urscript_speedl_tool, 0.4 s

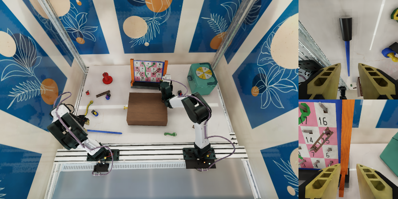R 115 857 656, 7 26 96, 100 -3 -6, 33. L -425 909 310, 25 97 -2, 9 0 100, 37. Camera 973, -1 87 50, 100 1 0

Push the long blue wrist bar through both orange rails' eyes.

speedl(in_tool([0.032, 0.007, -0.106, 0.28, -0.42, -0.18]), a=5) # right
rq_move(63) # right
speedl(in_tool([0.046, 0.011, 0.056, -0.07, 0.10, 0.00]), a=5) # left
rq_move(151) # left
